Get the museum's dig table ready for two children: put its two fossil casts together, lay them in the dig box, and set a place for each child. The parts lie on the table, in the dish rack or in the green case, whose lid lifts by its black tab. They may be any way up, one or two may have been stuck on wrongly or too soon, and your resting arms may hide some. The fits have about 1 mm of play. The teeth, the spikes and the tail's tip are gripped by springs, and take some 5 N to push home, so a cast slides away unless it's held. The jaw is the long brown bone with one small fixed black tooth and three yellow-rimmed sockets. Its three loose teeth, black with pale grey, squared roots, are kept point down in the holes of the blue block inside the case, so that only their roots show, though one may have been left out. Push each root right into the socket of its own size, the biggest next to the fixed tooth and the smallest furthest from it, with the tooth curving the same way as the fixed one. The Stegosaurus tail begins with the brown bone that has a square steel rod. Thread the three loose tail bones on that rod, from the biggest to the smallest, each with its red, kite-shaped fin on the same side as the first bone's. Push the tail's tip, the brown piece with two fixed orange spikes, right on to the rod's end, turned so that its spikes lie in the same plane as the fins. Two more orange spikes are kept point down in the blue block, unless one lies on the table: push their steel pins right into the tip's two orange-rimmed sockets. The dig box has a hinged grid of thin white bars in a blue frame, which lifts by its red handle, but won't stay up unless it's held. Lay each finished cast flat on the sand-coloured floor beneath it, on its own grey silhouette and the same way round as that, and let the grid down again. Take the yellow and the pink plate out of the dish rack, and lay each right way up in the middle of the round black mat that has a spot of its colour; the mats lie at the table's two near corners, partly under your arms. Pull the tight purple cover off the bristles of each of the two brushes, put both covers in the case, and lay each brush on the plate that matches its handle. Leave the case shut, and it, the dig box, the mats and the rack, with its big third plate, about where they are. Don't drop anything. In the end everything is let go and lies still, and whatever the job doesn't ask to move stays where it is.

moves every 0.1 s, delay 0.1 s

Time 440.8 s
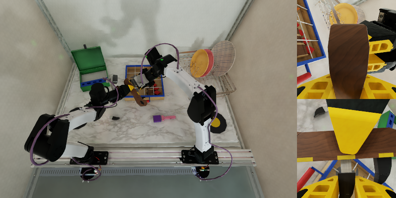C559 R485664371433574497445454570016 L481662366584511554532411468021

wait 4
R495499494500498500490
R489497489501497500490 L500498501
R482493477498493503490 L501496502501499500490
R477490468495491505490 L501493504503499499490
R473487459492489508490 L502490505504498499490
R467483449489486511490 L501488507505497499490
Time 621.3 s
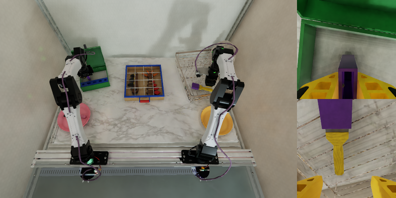C559 R601688397510599504526494596055 L394701418483593534590500543016

R501512493494501501500
R501508495496501501500
R500503497
L499498501
L499498501
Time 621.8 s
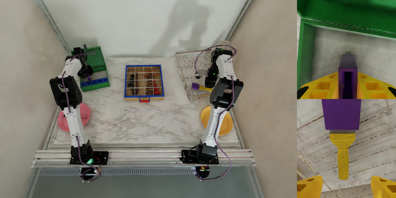C559 R602691396509600499526499597055 L394701418483593534590500544016

hold
L499498501
L499498501
hold
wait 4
L500500500500500500516
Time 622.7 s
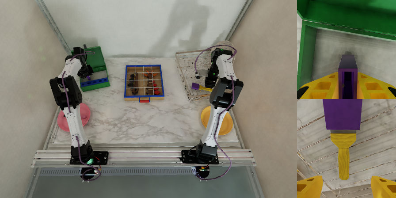C559 R602691395509600498526499597055 L394701418483592534590500544016

L500500499500500500516
L500500499500500500513
hold
hold
hold
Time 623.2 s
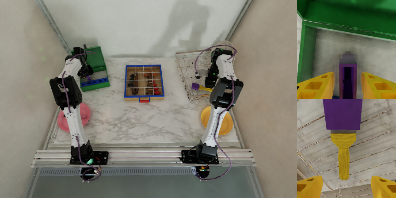C559 R602691395509600498526499597055 L394701418483592534590500544030

R502507497501500499489
R504515495502501499489
R505520494503501499488
R508513503507501498493
R508506511510501497500
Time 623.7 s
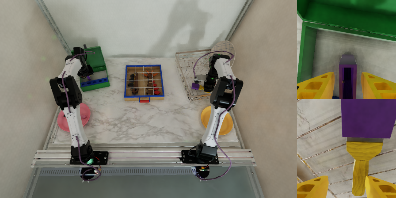C559 R601700390507599490527507596040 L394701418483592535590500544030

R507505513510500497500
R506514511507500498500
R506524510505500498500
R506523509504501499500
R506523508503503499500
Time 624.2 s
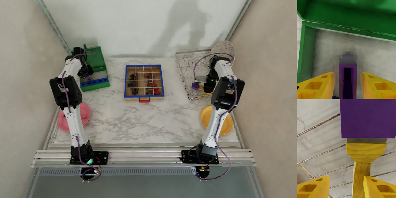C559 R602701390508600494527503596038 L394701418483592534590500544030

R506522508503502499500
R506522508502501499500
R506516511503500499500
R506509514504500499500
R506509514504500499500
R506510514504500499500
R505510512504500499500
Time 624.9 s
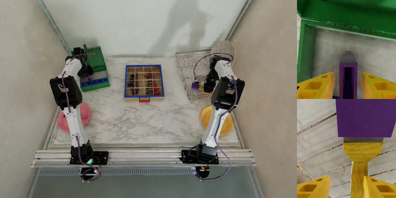C559 R602701391508600495528502596038 L394701418483592534590500544030

R505510512503499499500
R505510512503499499500
R505510512503500499500
R505510511503500499500
R505510510503499499500
R504510510503499499500
R504510510503499499500
R504510510503500499500
R504510510503500499500
R504510510503499499500
R504510510503499499500
R504510510503499499500
R504510510503500499500
R504510510503500499500
R504510509
R504510509
R504510508
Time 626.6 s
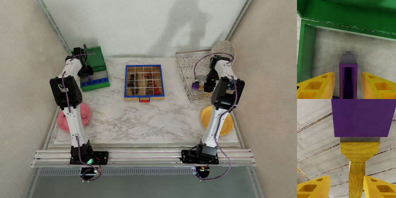C559 R602701391508600496528502596038 L394701418483592534590500544030

R504509508
R502502507501499499500
R501495507
R494477506502499500500
R487456501503500501500
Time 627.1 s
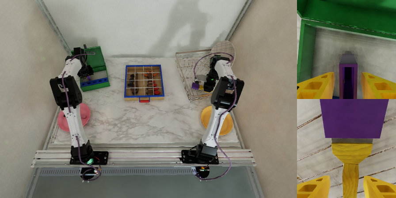C559 R603701394508600498528500596038 L394701418483592534590500544030

R486460497
R489471492499499501500
R489481489
R490483491499500501500
R495486489498500500500
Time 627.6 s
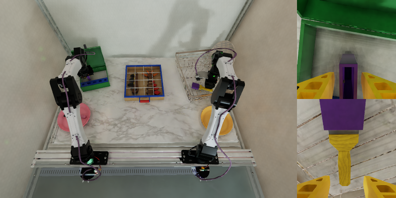C559 R603695395508600500529498596038 L394701418483592534590500544030

R500489486496500500500
R500489486496499500500
R498489488497499500500
R498489490
R498489491
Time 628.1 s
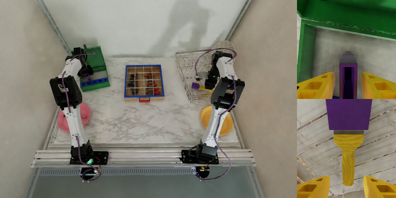C559 R603695394507600498529500596038 L394701418483592534590500544030

R498489491
R498489491
R498489491
R498489491
R498489492
R499489494
R499490496
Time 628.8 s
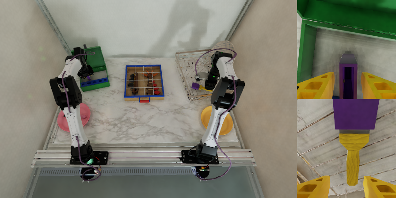C559 R602695392507600495529502596038 L394701418483592534590500544030

R499492498
R500495499
R500498499
R500498499
hold
hold
hold
hold
R500498500
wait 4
R501511504499500497500
R501524507499500495500
R505528509499501495500
